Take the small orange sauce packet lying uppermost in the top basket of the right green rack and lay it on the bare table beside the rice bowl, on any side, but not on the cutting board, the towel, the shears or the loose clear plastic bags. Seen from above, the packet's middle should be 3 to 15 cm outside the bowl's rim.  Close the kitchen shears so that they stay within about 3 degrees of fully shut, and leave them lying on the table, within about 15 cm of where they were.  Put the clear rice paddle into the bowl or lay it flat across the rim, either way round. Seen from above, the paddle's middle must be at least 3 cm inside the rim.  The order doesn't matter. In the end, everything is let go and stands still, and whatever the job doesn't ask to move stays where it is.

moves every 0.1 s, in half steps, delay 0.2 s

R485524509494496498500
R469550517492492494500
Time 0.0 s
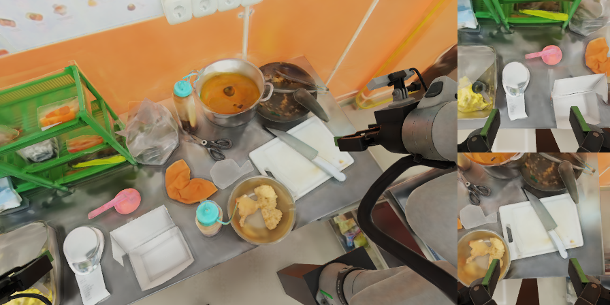C566 R571623316481587545593501537091e612579172 L400624246482588544591498541090e475579115

R469546517492492494500
R459558524490488493500
R454564530489486491500
R446572533489484491500
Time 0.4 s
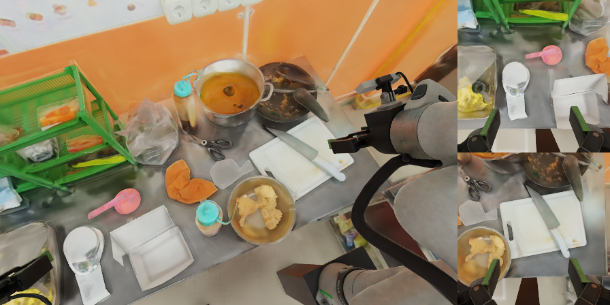C566 R568629317482590541592501539091e612575176 L400624246482588544591498541090e475579115

R455560528491486492500
R454564530491486492500
R452564530489486491500
R448568534489484491500
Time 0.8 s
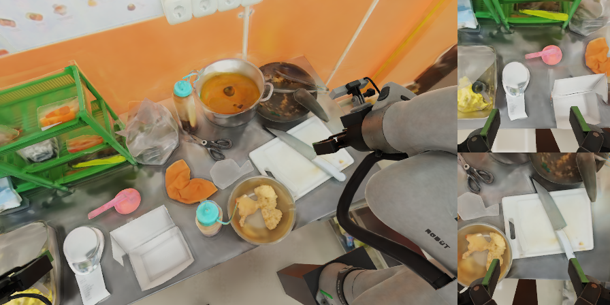C566 R562639320483592534589500545091e611568185 L400624246482588544591498541090e475579115

R454554530490488493500
R450556535488486493500
R447558538486486492500
R441566540486484492500
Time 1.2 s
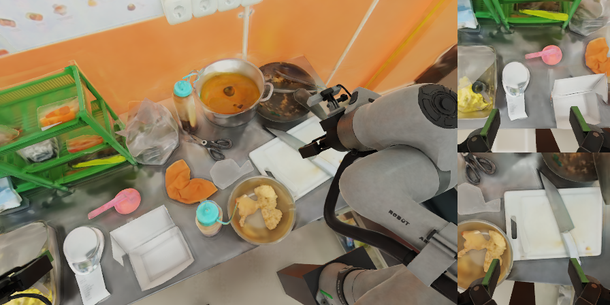C566 R557650323485595528586499551091e608561197 L400624246482588544591498541090e475579115

R449554537488488493500
R447560538488486493500
R444564539488486493500
R439570539485484494500
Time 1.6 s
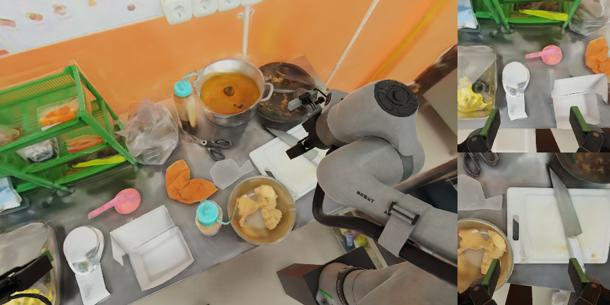C566 R551659326488597521583498556091e602556210 L400624246482588544591498541090e475579115

R446558535489488495500
R447564536487488494500
R447568536487486494500
R446576535485484494500
